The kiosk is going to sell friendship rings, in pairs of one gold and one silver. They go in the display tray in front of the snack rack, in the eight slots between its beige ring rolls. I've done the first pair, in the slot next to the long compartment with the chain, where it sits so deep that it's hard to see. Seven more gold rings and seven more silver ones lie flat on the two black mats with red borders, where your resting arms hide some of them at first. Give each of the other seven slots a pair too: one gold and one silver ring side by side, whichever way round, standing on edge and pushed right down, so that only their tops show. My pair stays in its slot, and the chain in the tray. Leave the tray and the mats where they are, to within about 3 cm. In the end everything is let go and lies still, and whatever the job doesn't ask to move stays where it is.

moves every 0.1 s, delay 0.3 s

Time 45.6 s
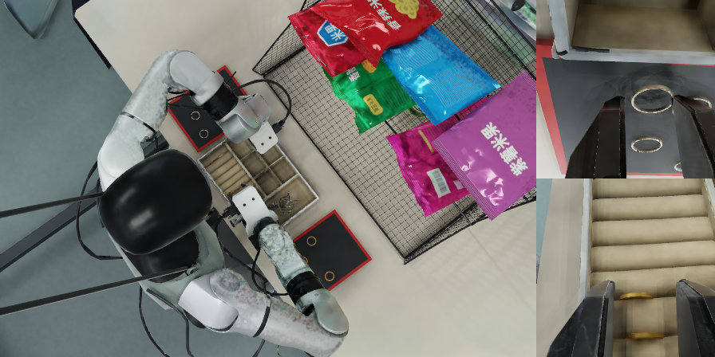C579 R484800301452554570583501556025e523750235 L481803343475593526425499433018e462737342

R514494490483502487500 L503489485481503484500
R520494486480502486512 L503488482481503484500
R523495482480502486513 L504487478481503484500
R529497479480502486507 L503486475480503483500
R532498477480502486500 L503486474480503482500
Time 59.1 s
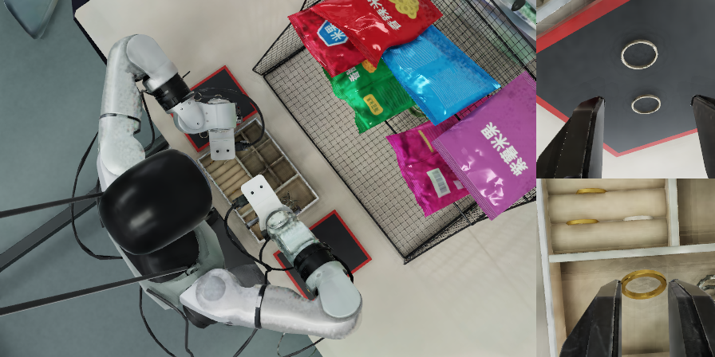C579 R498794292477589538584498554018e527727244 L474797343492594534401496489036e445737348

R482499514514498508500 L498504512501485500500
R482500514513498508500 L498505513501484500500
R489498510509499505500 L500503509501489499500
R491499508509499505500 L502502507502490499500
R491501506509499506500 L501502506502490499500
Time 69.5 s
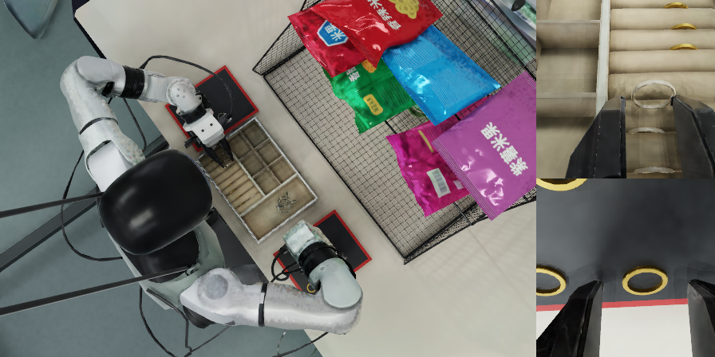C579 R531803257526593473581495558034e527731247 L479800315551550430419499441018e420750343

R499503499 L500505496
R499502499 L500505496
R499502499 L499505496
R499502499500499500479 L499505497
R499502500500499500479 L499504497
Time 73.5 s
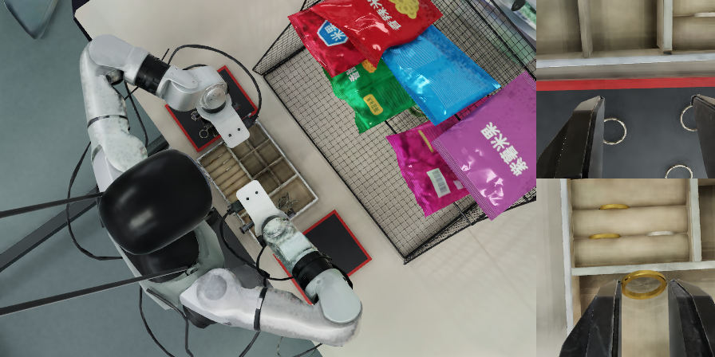C579 R493795292472585544583499556018e527728242 L476794333507599485418497442036e432737348

R488497516510499505500 L500505514510499505500
R490499513510499505500e499517498 L500504512510499505500
R491500511510499506500e499518495 L502504510510499505500
R490500512510499506500 L502504510510499505500
R491497511509498504500 L501503510509498504500
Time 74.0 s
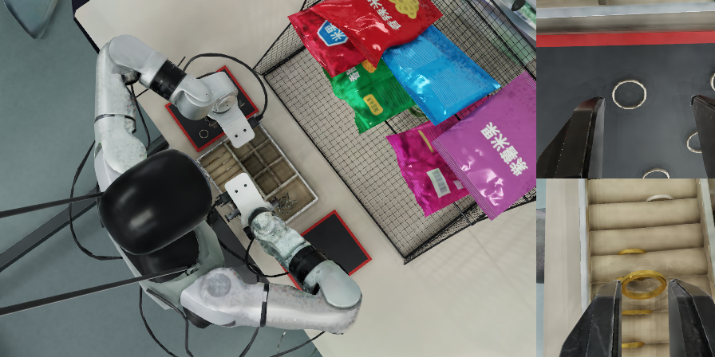C579 R485796300463573557584500554018e527737246 L475798338495600502419497442036e439739348

R492498508508498504500 L501502509508498503500
R494497505506498503500 L502500507506499502500
R493499505508498505500 L503500507508499503500
R492500505509499507500 L504501507511499506500
R492500505510499507500 L503501507513499507500
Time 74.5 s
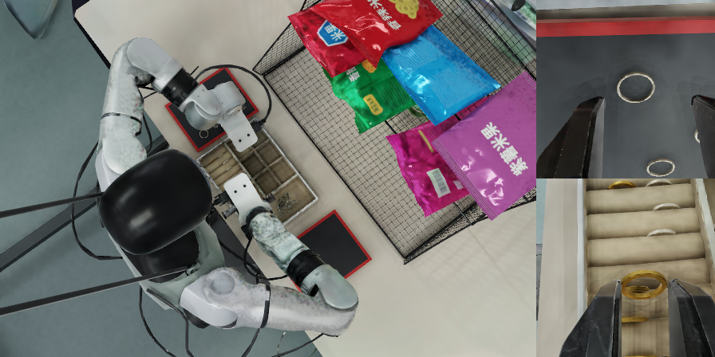C579 R483797304459563565585500553018e527743245 L475801340487598513419497441036e446740347

R494498504507498504500 L501500508510498504500
R495496502504498502500 L501498507505498501500
R496497500502498501500 L503497505
R496497499 L504497503
R496497499 L504497503
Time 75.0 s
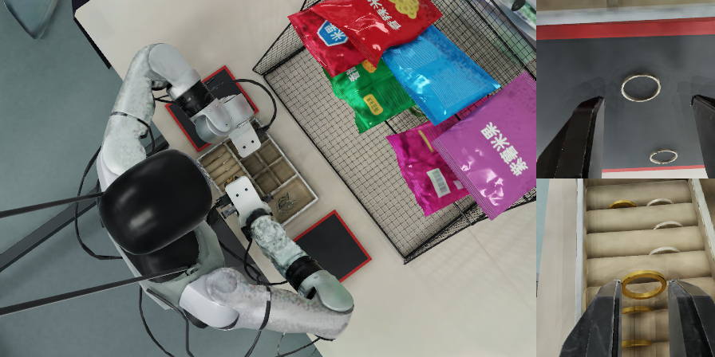C579 R481799305455554571585501553018e525748243 L475802341478595524419497441036e454741346

R496497499 L504498503
R496498499 L504498503
R497498499 L503499502
L502499501
hold
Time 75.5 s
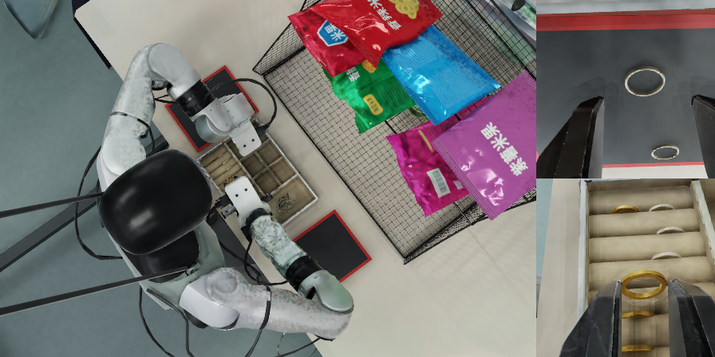C579 R481798306454553572584501554018e525748243 L475801342478594525420497441036e454741346

hold
hold
R500505501 L500503500
R499508501 L499506500
R499509501 L498507500
R500508501 L499507500
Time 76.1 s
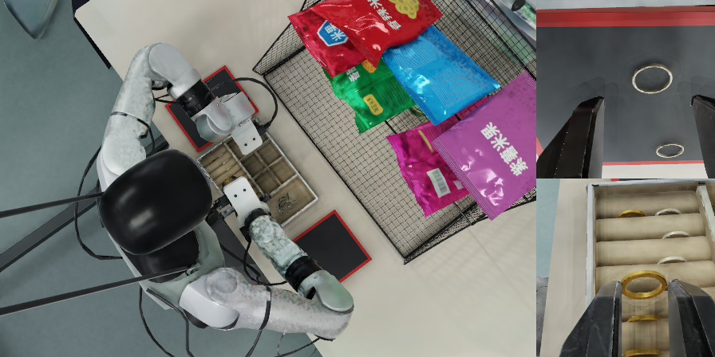C579 R480798305453552571584501555018e525748243 L475801342479594525420498440036e454740346

R501507501 L500507500
R500506502 L499506500
R500505502 L499504500
R500505501 L500502500
R500505501
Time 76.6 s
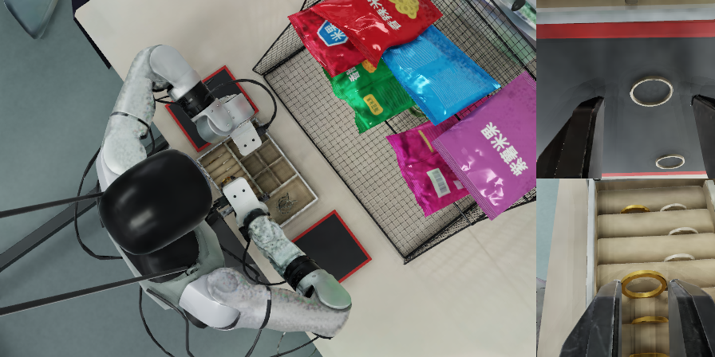C579 R479800306452551572584501555018e525751244 L475804342479594525420498440036e453742346

R500505501
R501504501
R500502501 L499501499500500500477
R500502502 L500501499500500500477
R499502502 L500500499500500500488
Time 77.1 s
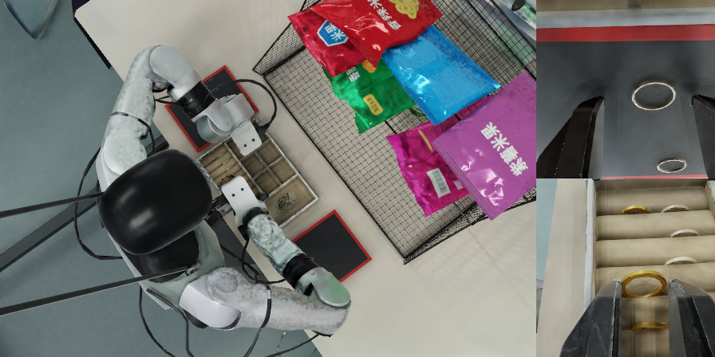C579 R479801306453551572584500555018e525751245 L475804342479594525420498440036e453743345

R499502502 L500501499500500500495
R499502501 L500500500500500500495
R500502501 L500500500500501500495
L499501500500501500505
L499500500
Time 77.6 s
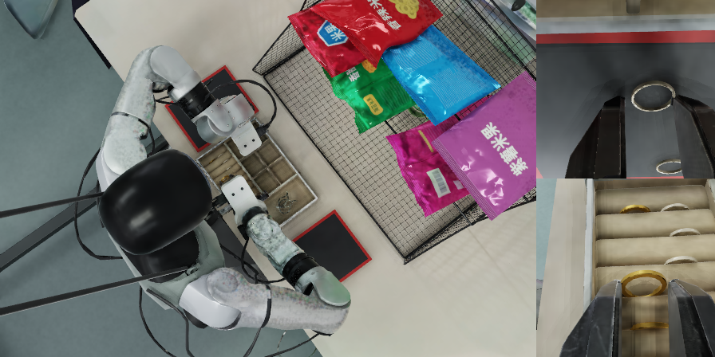C579 R479801307453551572584501555018e525751245 L475804342479594525420498440018e453743345

hold
hold
hold
R501501500500500500514 L499497500
R501501500500500500506 L499493500
R499498500496500497500 L500492499497499498500
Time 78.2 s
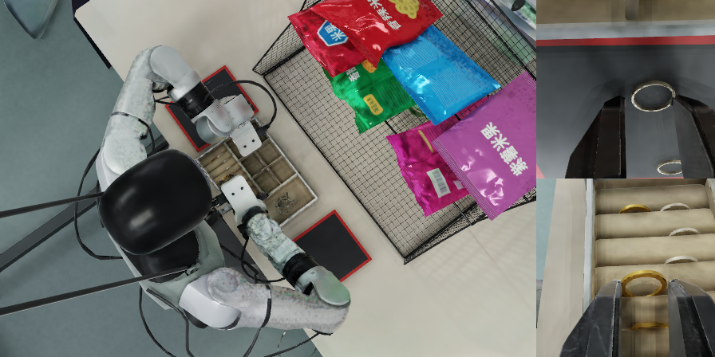C579 R479801307453551572584501555018e525751245 L475804342480594526419499441018e453743346

R497495499493499495500 L500493499494499496500
R500494496491499493500 L501493495488499492500
R503494495491499492500 L503491492485500490500
R508493490487499489500 L505488488482501487500
R513492486484499487500 L508486484481502485500
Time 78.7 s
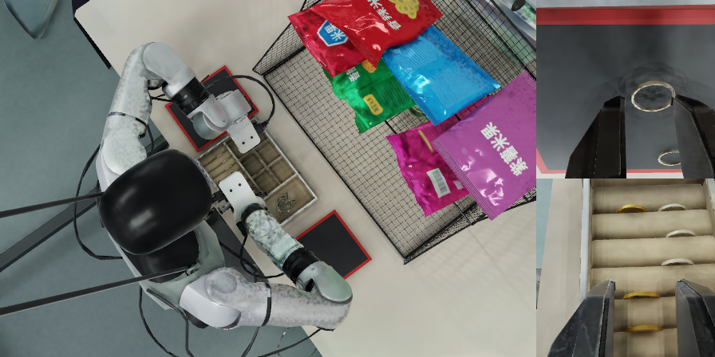C579 R479800307455557569583499555025e525749247 L474802343483596522420499440018e450741347

R518492479482499486513 L509486480480501484500
R522494474481499485513 L511485477480502483500
R526496469482499485507 L511485476480501484500
R528497467482499486500 L511485475481501484500
R521499476487500491500 L509488481486501488500
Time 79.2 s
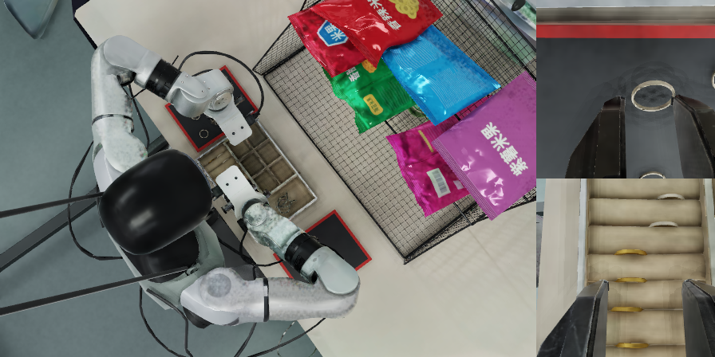C579 R484796302466577553581495559033e527737252 L474799338500600496420497440018e435739348

R520502475488500491500 L509490481487501489500
R524502473487499490500 L508491479486500488500
R524501475488499490500 L506493481487499490500
R525503474488500490500 L507493481487500489500
R528504471487500489500e499496491 L508494479485500488500
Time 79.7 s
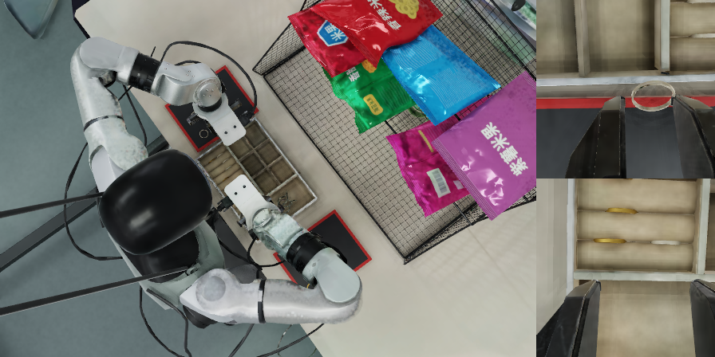C579 R493794292479591536578493562037e527727250 L477795330516595475419498442018e427738347

R526503476489500489500 L507494483487499490500
R527504477488499488500 L508495482486499489500
R527506476487498488500 L507497482485499488500
R523505479489499489500 L505498486487499490500
R521506482490499489500 L505498489487500490500
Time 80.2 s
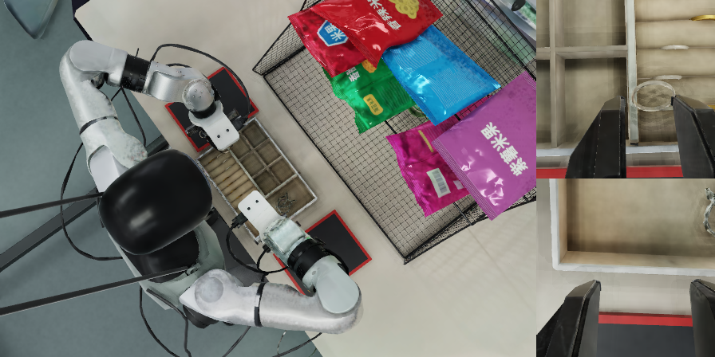C579 R504795279495599516576493565037e526723247 L478794321531584455418499442018e422739345

R519506484490500489500 L504500489487500491500
R518506485490500490500 L504501490487499491500
R514504489493501493500 L504500493491499493500
R511504490493501493500 L503501495492499494500
R510505491492501492500 L502501496493500495500
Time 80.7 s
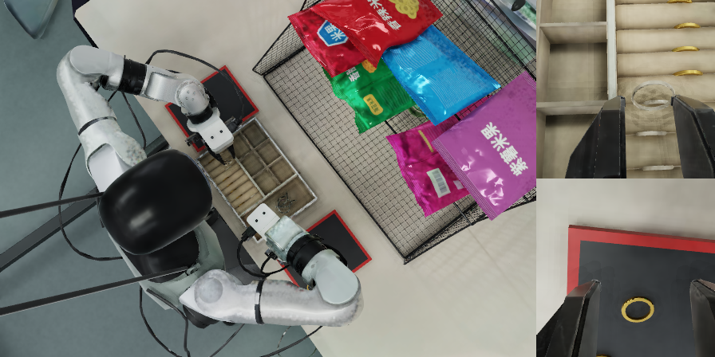C579 R512797271509600501572493569037e526723249 L479795315540570441418499443018e420742344

R509505491491501492500 L502502497493499495500
R510504491492502493500 L501501497493500495500
R508503492494502494500 L500501497493500496500
R508504493493502493500 L501501497493500495500
R507505493491501492500 L501502497492500495500
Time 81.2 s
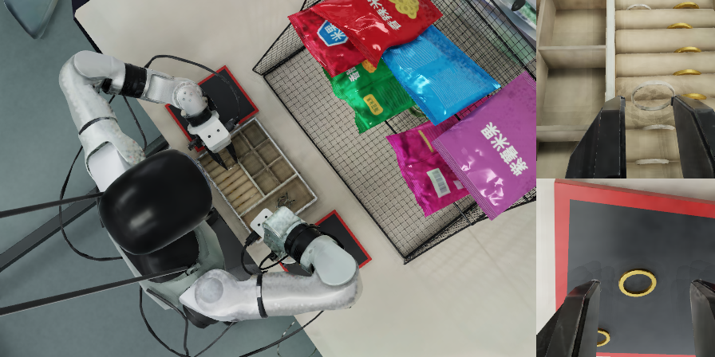C579 R516800267521597489569493572037e526726256 L481797313548557433419500442018e420746343

R506504494493501494500 L500501498494500496500
R505501495496502496500e497497509 L500500500497499498500
R503500497499503498500e498494504
R502500498
R502500498
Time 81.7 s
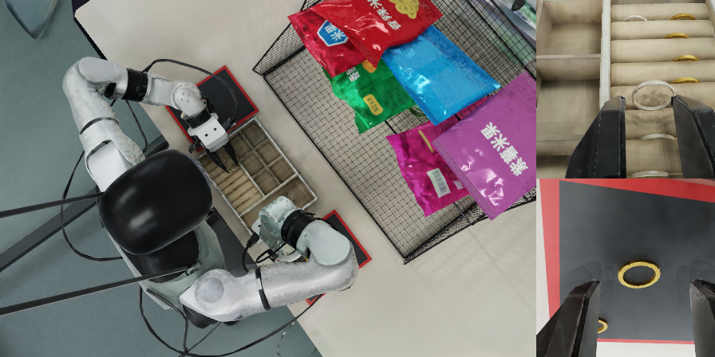C579 R518801265530593480568494573037e525729263 L481798311551548428418500442018e420751343

R503500499
R502500500
R502499500
hold
hold
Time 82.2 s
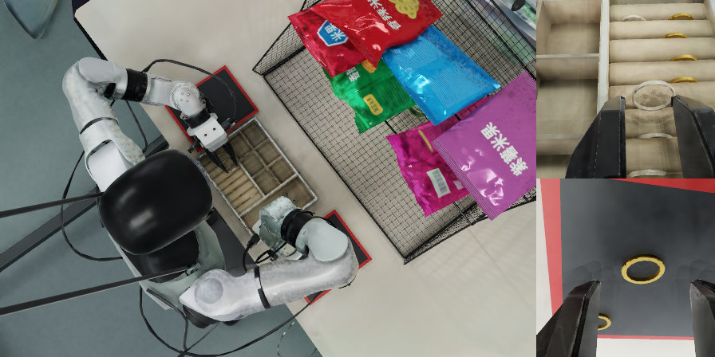C579 R518801265530593479569494572037e525728264 L481798311551548428418500442018e420751342

hold
hold
R498504499 L500503500
R497506499 L499507499
R497507498 L499508500
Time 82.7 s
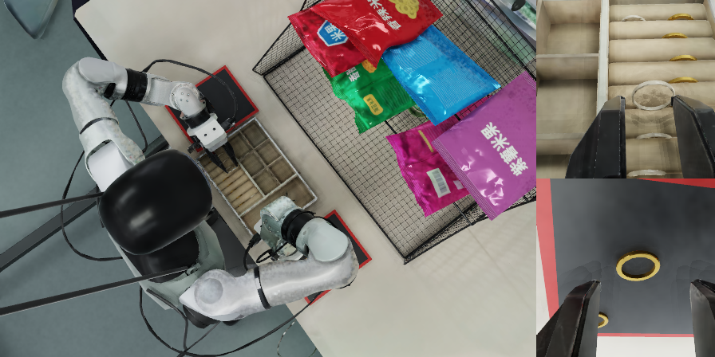C579 R519801265531593479570493571037e525727263 L481798311551547428419500442018e420751342

R498506499 L499509500
R499507499 L499508500
R499506500 L499506499
R500504500 L499505498
R500503500 L500505498
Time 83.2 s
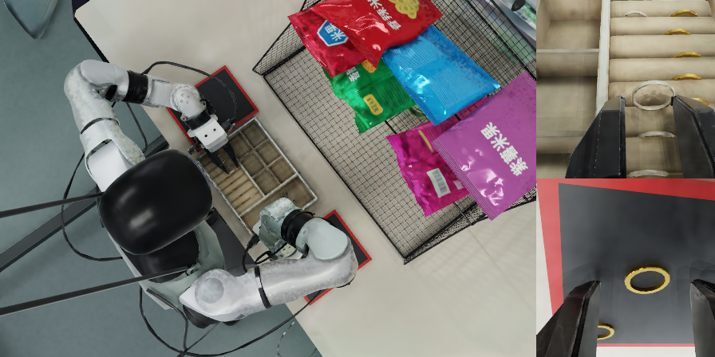C579 R518803264530593478570494571037e525729264 L481799311552546428419499441018e421753342

R499503500 L500505498
R499503500 L500505498
R500502500 L499504498
R500502500500499500476 L500502498
R500503500500499500476 L500501498
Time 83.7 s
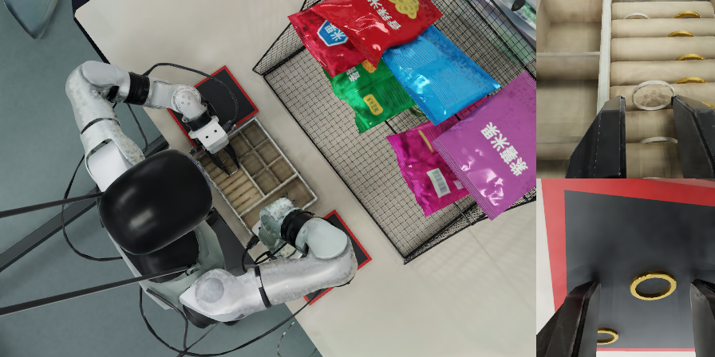C579 R517804264530593478570494571037e525730264 L482800311552545428419500441018e421753342

R500502501501499500487 L500501498
R499502501501499500495 L500501498
R500502501501500500495 L500501498
R500502501501500500495 L500501498
R500502501500500500505 L500502499
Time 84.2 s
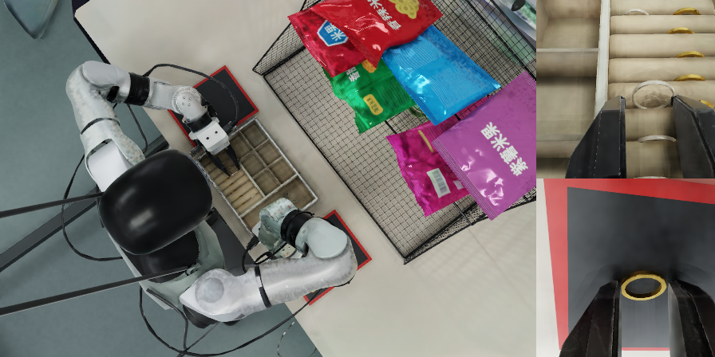C579 R518804264531593478569494572019e525730264 L482800310552546428419499441018e421753342

R500502501 L499502499
R499502501
R499502501
R499502501
R499502501
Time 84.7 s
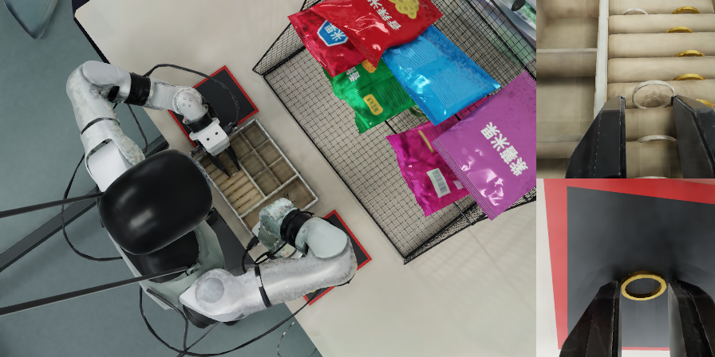C579 R518804264531592477569495572018e525730264 L482800310551547428419500442018e421753342

R499498501 L500501500500500500514
R499495501 L500500500500500500505
R498493503504500503500 L500497500503500503500
R496493502505501506500 L501494501506498506500
R493492508510500509500 L500492502509498509500
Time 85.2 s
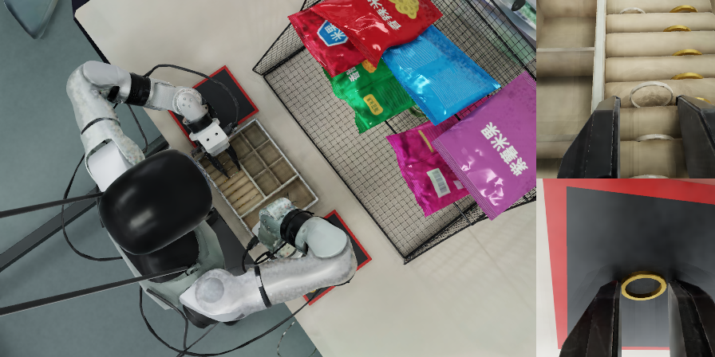C579 R518804264531592477569495572018e524730265 L482800310551547428419500442022e421754342

R490490513513500511500 L498493504512498511500
R485488518516500514500 L496492509514497513500
R480488522517500515500 L494491512515497515500
R475488528518500516500 L491490519516496515513
R472488531518500516500 L489491523517496516513
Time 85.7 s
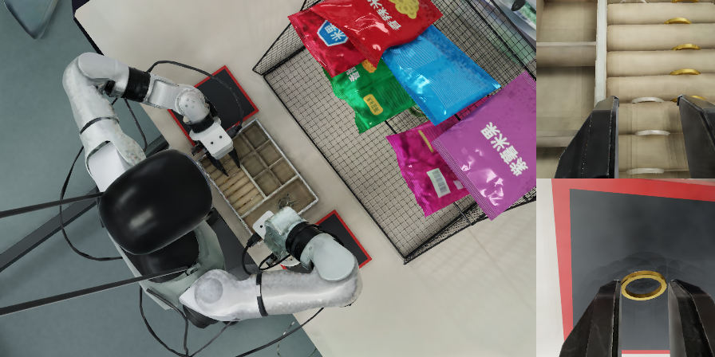C579 R516800266520597489573493568018e526725256 L481799311545562436419498441024e421747344

R471488534518500515500 L486493528516496516507
R470489535518500515500 L485495530515497515500
R477493525513500511500 L488497524511497511500
R477494525512501511500 L489498526512498510500
R474494528513501512500 L487499531514498511500
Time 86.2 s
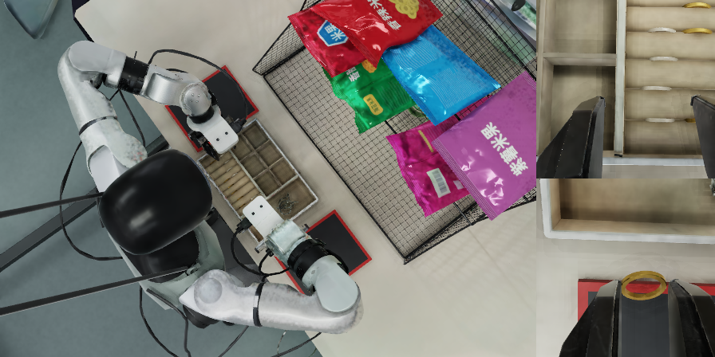C579 R506796278498599515576492564018e526722247 L477795320531585456422496437035e422738345

R477494526512501511500 L489499529513497509500
R477494528513502511500 L487502531513497510500
R475495531515502512500 L486503535515497512500
R479496526512501510500 L489502530513497510500
R480497527514501510500 L489504530514497510500
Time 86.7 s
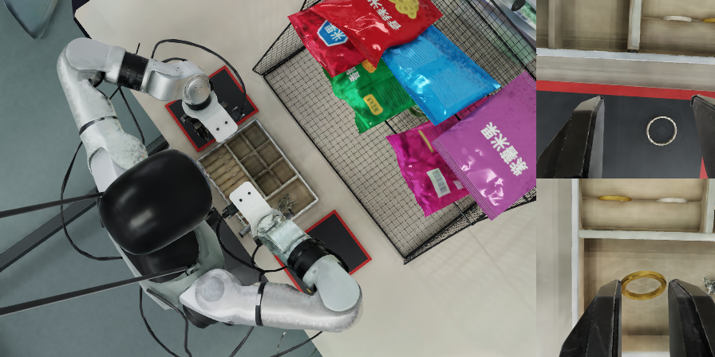C579 R495794288481593532579495562018e527726247 L472795330517595472424494435035e423735345

R479498528515501511500 L488505531514497511500
R483497524513501509500 L491503527512498509500
R487497522514501508500 L492504524512497509500
R487498520513501508500 L493504521513497509500
R486499518513501509500 L494504521513498508500
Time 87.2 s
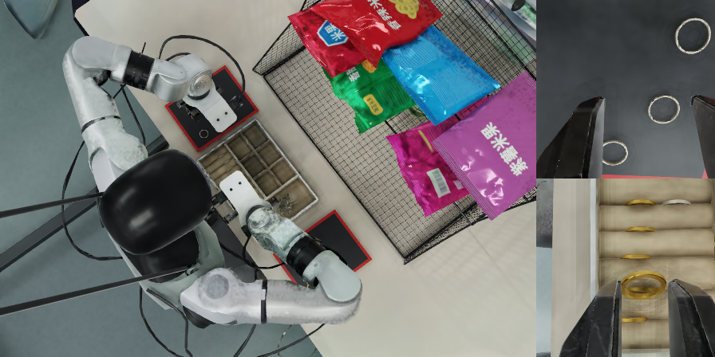C579 R485795298467581548581499558018e527734250 L466797342501600491426494432035e425736346

R491498514510500506500 L495502517510498506500
R493498511509500505500 L496502514509498506500
R493499510509500505500 L497502513509498506500
R492500509508500506500 L497502513510498506500
R492499509508499505500 L497502513510497506500
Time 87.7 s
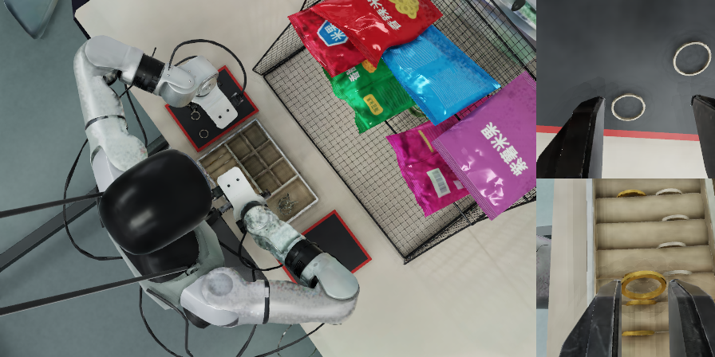C579 R481796304461570560583500555018e527741249 L463799348489599504428495431035e429737347

R493498507507499504500 L498501510508498504500
R493498506507499505500 L498501510510498506500
R494499506508499506500 L499502510513497509500
R494498505507499505500 L500501509511498507500
R496497504505499502500e498508496 L497499508507497503500
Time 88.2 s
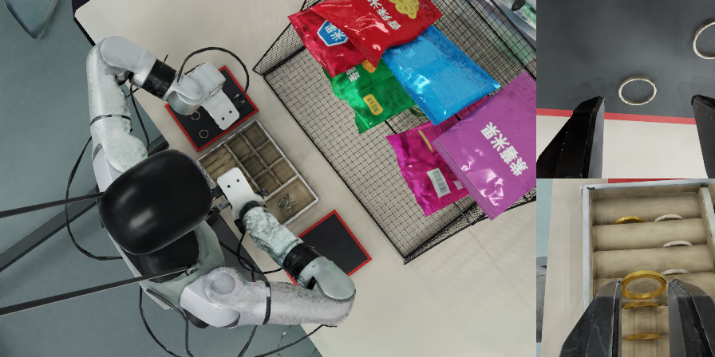C579 R479798307457560567584500554018e526747248 L462801351478596516429496429035e435740348

R496496502503498501500 L498498506503498500500
R497495502 L501497504
R498495502 L502497504
R498496502 L502498504
R498497501 L502498503
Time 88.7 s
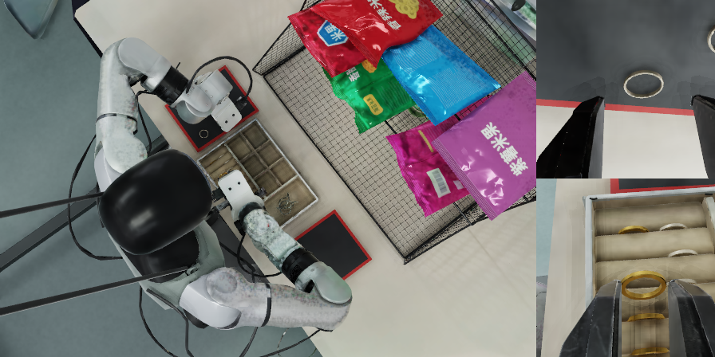C579 R478798308455554570584501553018e525750246 L461802352471592524431497428035e440741348

R498498501 L502498502
R498498500 L502499501
hold
hold
hold
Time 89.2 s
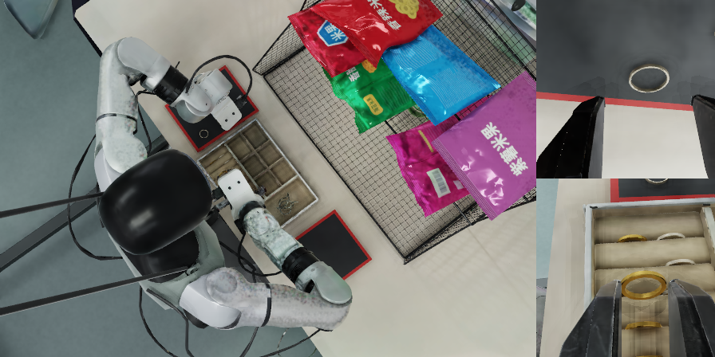C579 R478798309454553571584500554018e525750247 L461801353471592525431498428036e440741348

hold
R500505499 L499503501
R500508499 L499506501
R500509499 L499507501
R500507500 L499507500
R500506500 L499507500
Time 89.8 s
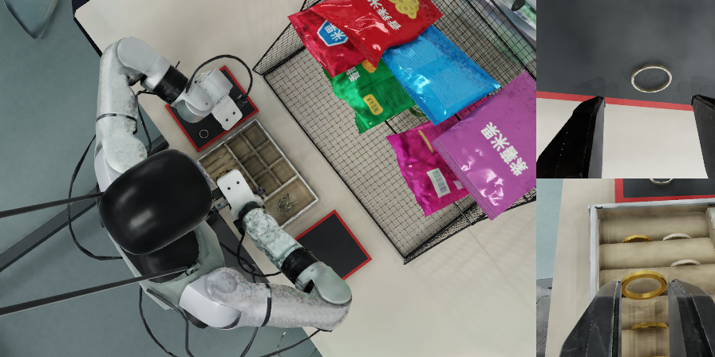C579 R477798308453553571584501555018e525751246 L461801353471592525431498428036e440741348

R500504501 L499506499
R500504502 L500504500
R499504501 L500503499
R500504501 L500502499
R501504501 L500502499
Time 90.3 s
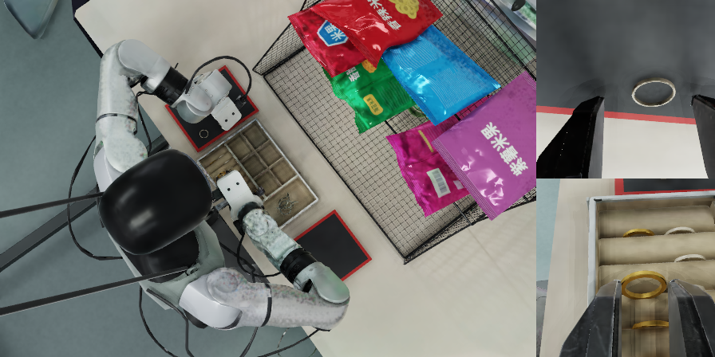C579 R477800309453552571584501555018e524752247 L461804354471592525431498427036e440742348

R500503501
R500503501 L499501499500500500477
R501503501 L499501499499500500477
R500503501 L500501499500500500488
R500502501 L500501499500501500495
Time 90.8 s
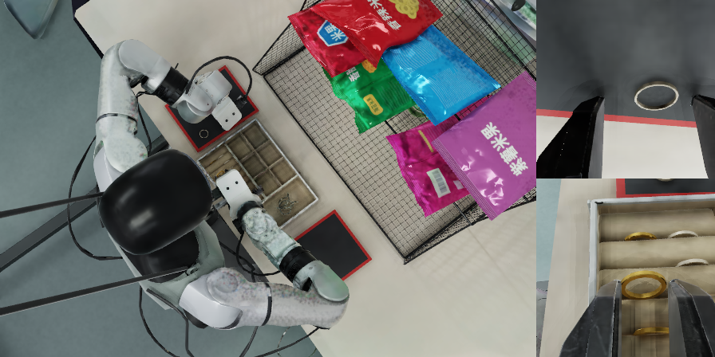C579 R476800309453552571583501555018e524753247 L461804354471592525431499427030e440743348

R501502501 L499501499500500500495
R501502501 L499501499500501500495
R501502501 L499501499499500501505
R501502501
R501502500
